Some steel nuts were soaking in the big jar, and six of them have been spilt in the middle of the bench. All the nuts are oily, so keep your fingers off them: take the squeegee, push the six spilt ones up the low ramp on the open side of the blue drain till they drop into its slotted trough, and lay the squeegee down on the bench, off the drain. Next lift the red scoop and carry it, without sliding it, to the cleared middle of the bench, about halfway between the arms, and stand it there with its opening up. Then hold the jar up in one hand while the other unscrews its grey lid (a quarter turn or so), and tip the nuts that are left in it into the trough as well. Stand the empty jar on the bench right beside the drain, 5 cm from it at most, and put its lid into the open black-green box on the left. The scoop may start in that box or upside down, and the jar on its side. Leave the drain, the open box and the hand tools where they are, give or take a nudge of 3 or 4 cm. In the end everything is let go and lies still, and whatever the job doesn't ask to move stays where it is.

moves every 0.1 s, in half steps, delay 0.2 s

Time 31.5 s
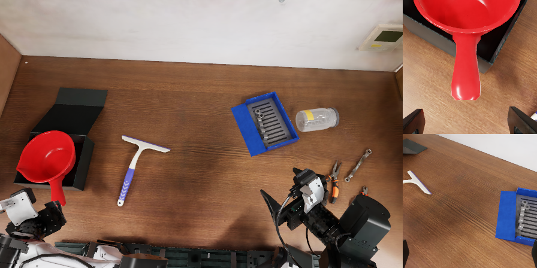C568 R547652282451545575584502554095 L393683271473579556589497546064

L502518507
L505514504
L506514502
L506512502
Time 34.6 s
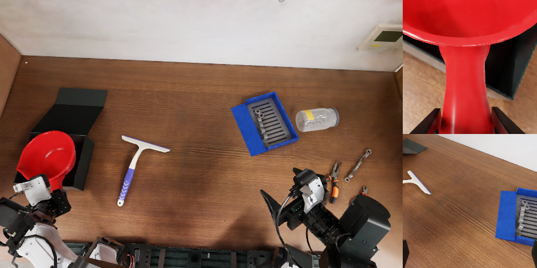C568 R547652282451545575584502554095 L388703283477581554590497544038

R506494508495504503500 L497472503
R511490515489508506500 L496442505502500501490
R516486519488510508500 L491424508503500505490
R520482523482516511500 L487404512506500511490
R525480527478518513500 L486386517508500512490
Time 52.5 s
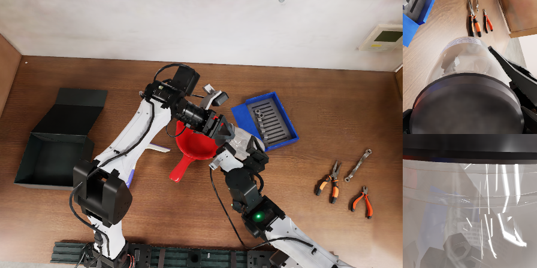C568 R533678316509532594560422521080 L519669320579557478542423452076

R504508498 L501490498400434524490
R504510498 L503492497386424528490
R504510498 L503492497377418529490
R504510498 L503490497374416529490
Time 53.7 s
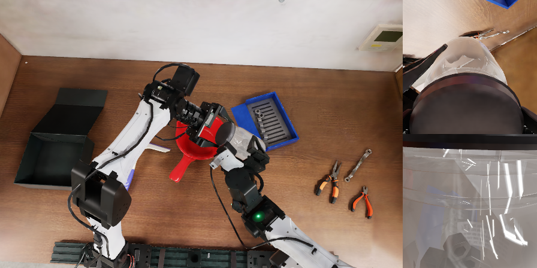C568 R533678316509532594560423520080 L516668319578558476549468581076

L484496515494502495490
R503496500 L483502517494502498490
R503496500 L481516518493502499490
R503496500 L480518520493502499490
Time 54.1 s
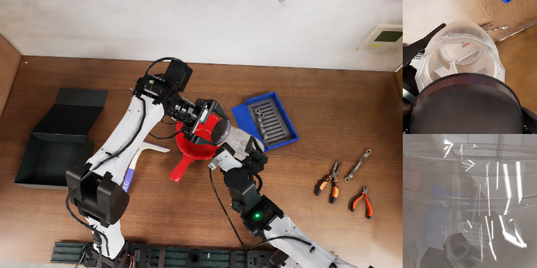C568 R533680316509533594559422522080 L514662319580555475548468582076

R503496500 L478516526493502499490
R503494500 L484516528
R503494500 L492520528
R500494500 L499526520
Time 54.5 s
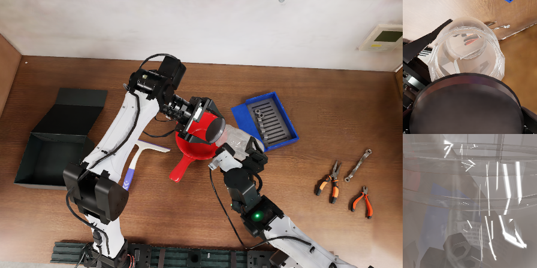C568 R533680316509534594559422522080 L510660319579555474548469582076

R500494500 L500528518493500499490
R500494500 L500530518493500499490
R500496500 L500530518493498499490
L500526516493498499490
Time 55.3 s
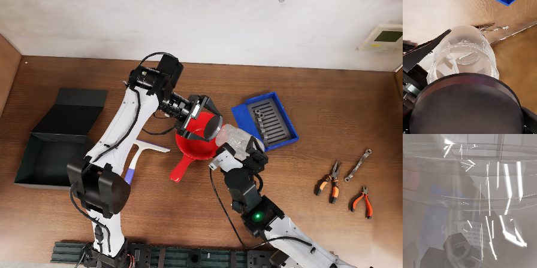C568 R533679316509533594559422521080 L510663322580554473548471583076

hold
hold
hold
hold
hold
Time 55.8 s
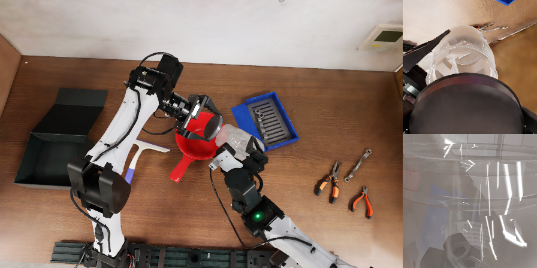C568 R533679316509533594559422521080 L510663322580554473548471583076

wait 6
R517506504497510497490 L472508499501496508490
R536512510494518495490 L443516496501494514490
R552520516490528494490 L418520498501490520490
R558520518490532494490 L406510496507490522490
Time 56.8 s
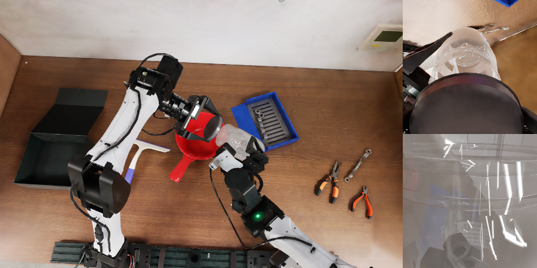C568 R535680316512534593559422521080 L507666322579554472547475585076

R554510523493534496490 L406498490514492523490
R539492523500526500490 L431486488518496516490
R539492523502526501490 L430488487517496517490
R546498524498528499490 L422496486513496519490
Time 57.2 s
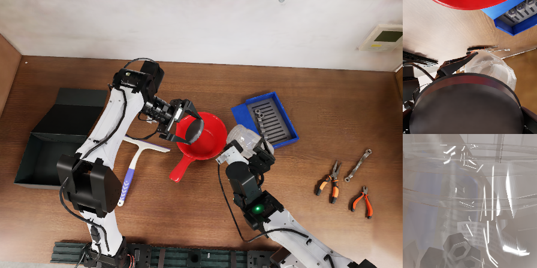C568 R544685317527540588556420519080 L493671322575562476543481588076

R553506525494534495490 L408502487512494523490
R541500520497528497490 L427498490513496519490
R541498520500528497490 L428496488513498522490
R547498522500530497490 L422498483510498522490
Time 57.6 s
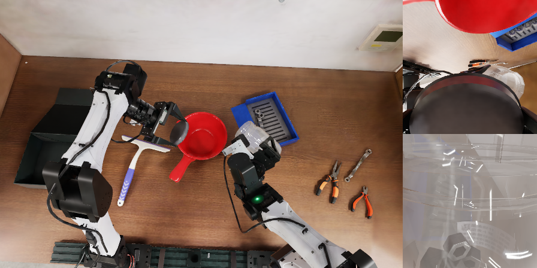C568 R550688319539542582556418516080 L482674322571568480540484590076

R557504523497534495490 L408502484510494525490
R545502518498528496490 L427498487511496520490
R545500518498528496490 L428498485512498523490
R548500521497530495490 L422500483510498525490
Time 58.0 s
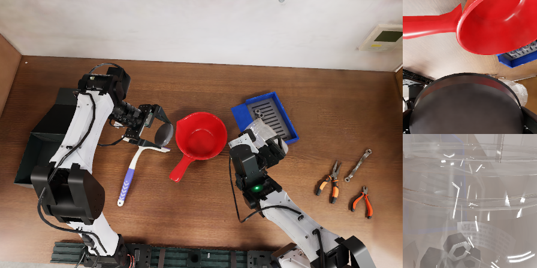C568 R557690321550544574555417512080 L470677321566574484536488592076

R557504523497534492490 L407504483509496526490
R544502517500528494490 L425498486509498523490
R545502515499528492490 L427500484509498523490
R552502516498532490490 L421500482507498525490
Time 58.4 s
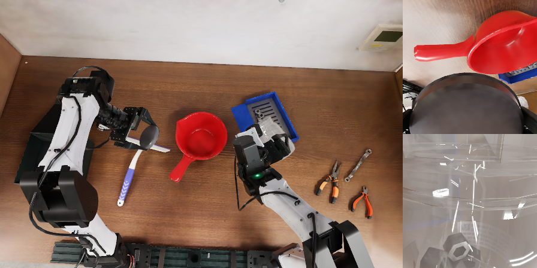C568 R564693324560546565554416509080 L458679321559579487533490594076

R561506518496536489490 L407504483508494528490
R549500513499530492490 L424498484509498523490
R546500514501528490490 L427500484507498525490
R551500515499530489490 L421500484507498525490
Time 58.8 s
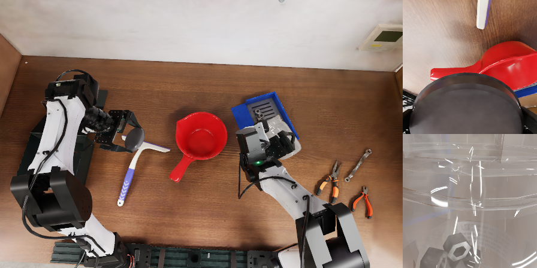C568 R571696325569547554552415507080 L447683319553584489529494595076

R561506518496534486490 L407504486508496528490
R550502512498528487490 L424498487507498525490
R538498511495524488490 L424500487506498526490
R529496509489520485490 L418502488508498528490
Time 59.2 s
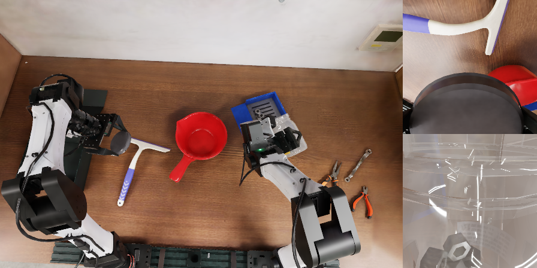C568 R577698328577547543550414505080 L435685318546588491525497597076

R529498515486518483490 L404506486506496529490
R526496512490516484490 L425500486505498525490
R521494510486512483490 L424500487503498527490
R513492509482508481490 L418504488504498530490
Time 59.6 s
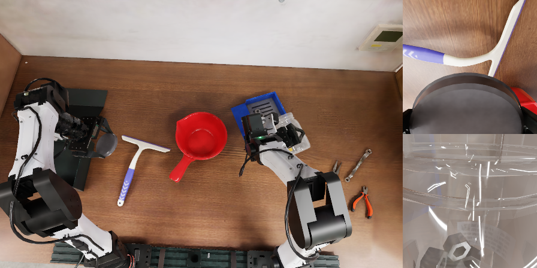C568 R580699329581548534547413510080 L424688317538592494520498598076

R511494509479506482490 L404508486502496531490
R511494509485506484490 L424506484501498527490
R511492509483504483490 L424508484499498526490
R509492511482502481490 L417512486498498527490
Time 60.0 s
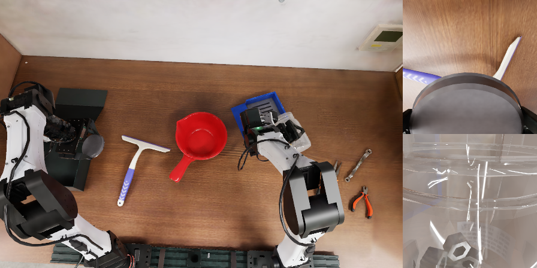C568 R580700330583548527544413521080 L413690317530596498516498599076

R509492511477502480490 L402516484496494529490
R509492508482502481490 L421514484495496524490
R509490511480500483490 L422514486495498524490
R508488512479498482490 L415512488496498526490
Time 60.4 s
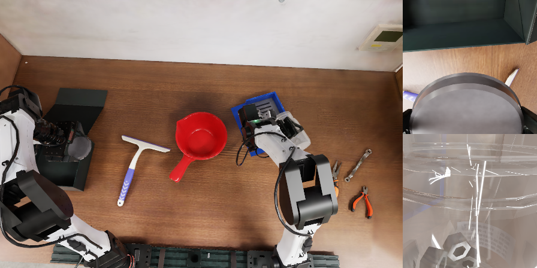C568 R580700331585548521541414530080 L401692316521598499511499599076

R507488514476496482490 L404514486496494529490
R509488511480496483490 L418510488495496524490
R509488511478496483490 L430504490496498523490
R509488511475494483490 L434502493497500521490
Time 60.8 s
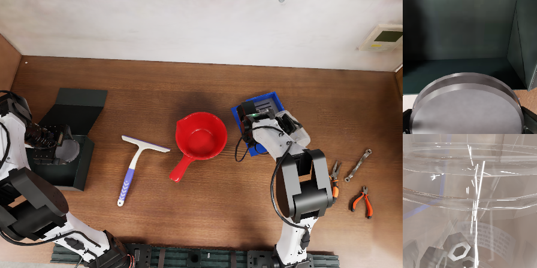C568 R580700333586548518539416537080 L390696314512599499506500600076

R508490512475494483490 L436498495497498521490
R509490511476494485490 L440496493496498520490
R509490513472492484490 L454490498498500517490
R510488516466490481490 L465484501500502516490
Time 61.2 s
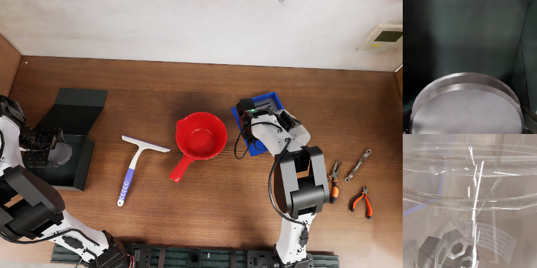C568 R580699335586548516536419546080 L384699313508600498504502600076

R511490512472492484490 L472482502501504514490
R512490513472492484490 L473482503501504514490
R511488515469490484490 L473482503501504514490
R511490515472490484490 L476482503500502513490
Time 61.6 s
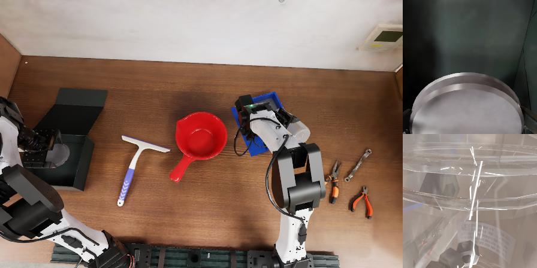C568 R579698337587548514532425557080 L382699313506600498504502600076

R511492512471490485490 L480484501499502510490
R511492512466490484490 L487490500500502506490
R511496509472492486490 L494496498
R512502505481496489490
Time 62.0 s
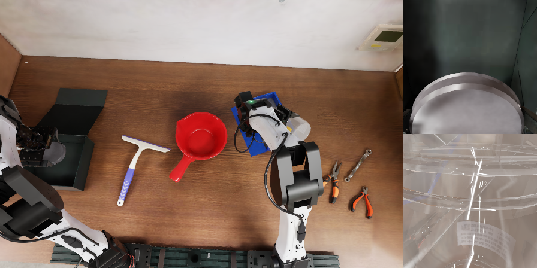C568 R579696339588546514526430567080 L379697314501600498505502600076

R513506498485498490490
R513506498488500490490
R513506498489500491490
R513506498489500491490
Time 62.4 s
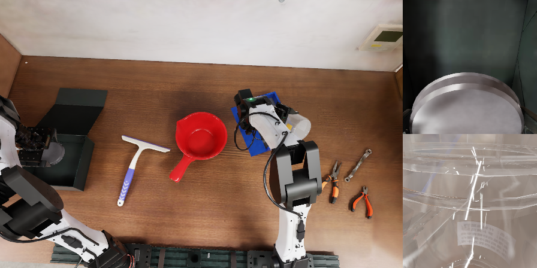C568 R579695340588546514524433570080 L379697314501600498505502600076

R510506498492500493490
R506502500495500496490
hold
hold
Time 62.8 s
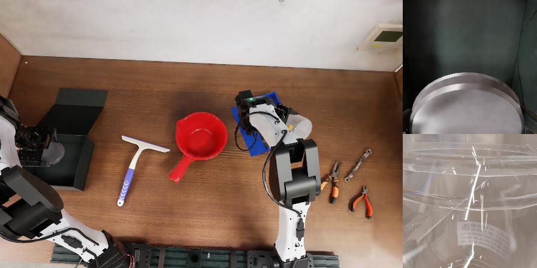C568 R580696340589544512522435573080 L379697314501600498505502600076

hold
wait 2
R502490504503498508490
R502480507510494516490
R504466511516492530490
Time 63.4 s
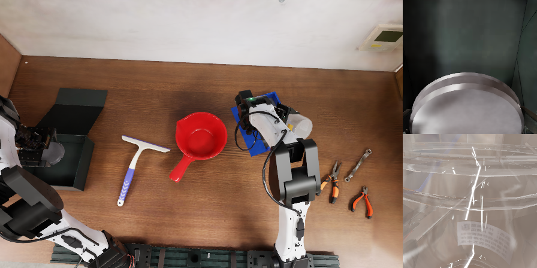C568 R581696340589543512522435573080 L379697314501600498505502600076

R503448505517488541490
R503440508519486548490
R501448511519482551490
R497472513518480553490
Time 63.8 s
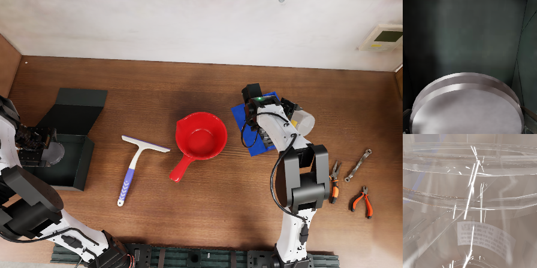C568 R583690344582554520530430565080 L379697314501600498505502600076

R493490515517478554490
R490498518517476554490
R487500521521476555490
R485496524524476555490
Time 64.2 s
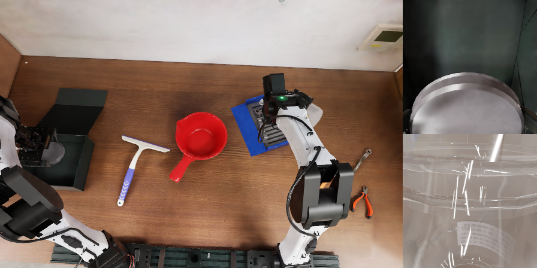C568 R587687348567568531542431560080 L379697314501600498505502600076

R482494527527474558490
R478492529528474559490
R475490529528472559490
R471488530531472559490
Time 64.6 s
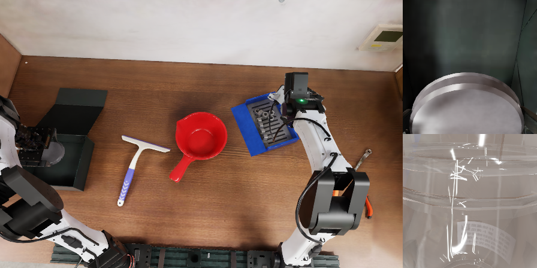C568 R591689352548577543554436555080 L379697314501600498505502600076

R468484533531470559490
R465482531533470560490
R463480534536470560490
R460484534534470561490
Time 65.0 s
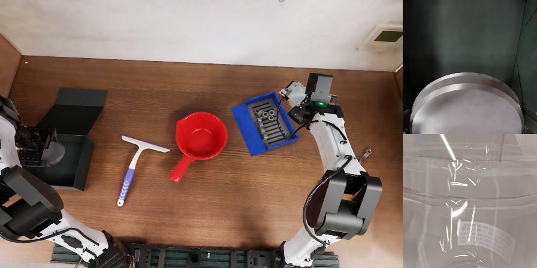C568 R594690357527579555565443550080 L379697314501600498505502600076

R457488531531468562490
R456496533530468563490
R454508532529468565490
R451514532528468566490
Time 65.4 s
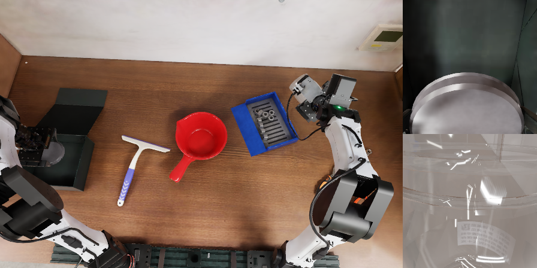C568 R597688363507572569573449546080 L379697314501600498505502600076

R451510529529468567490
R451506526529468567490
R449504522528466569490
R448506521526466568490
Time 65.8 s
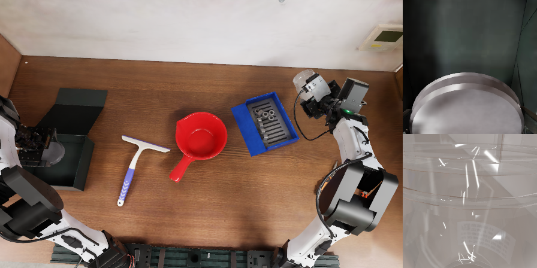C568 R599692370486560579580460545080 L379697314501600498505502600076

R447504518526464568490
R449500516526464568490
R450496515526464568490
R453492512523462568490 L500524500
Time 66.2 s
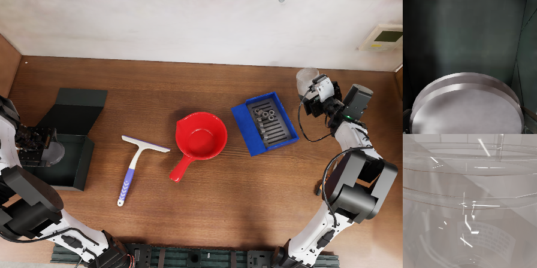C568 R599697376468542585585473545080 L379697314501600498505502600076

R454492510522462566490 L498550499
R458496506519462561490 L504580493
R459506499511464554490 L510598482491500495490
R461514493505466546490 L511600481491500495490
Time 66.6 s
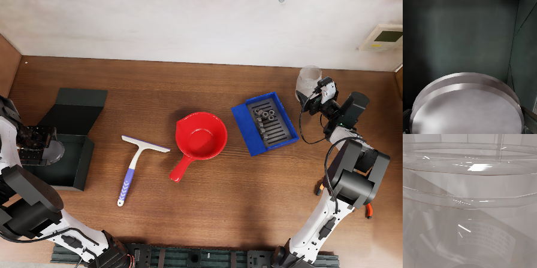C568 R598700382454516587586484548080 L377701316498600502505498600076

R464504490500470534490 L511576481490498494490
R468512485498474524490 L512570476488498492490
R472510486501478514490 L507564482491500495490
R475516486502480510490 L509568481491500495490
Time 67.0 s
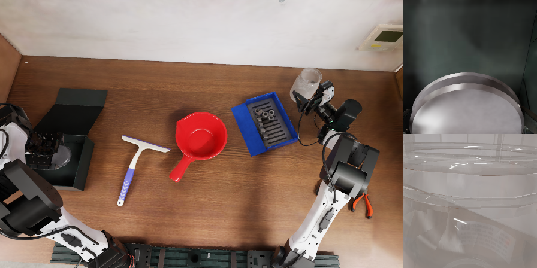C568 R597705383448506585585498553080 L378711316499600502505498600076

R475516486502480507490 L511560478490500494490
R475512486502480504490 L511552478491498495490
R475504486503480503490 L510546479493498496490
R476500488504480501490 L510544479491500495490
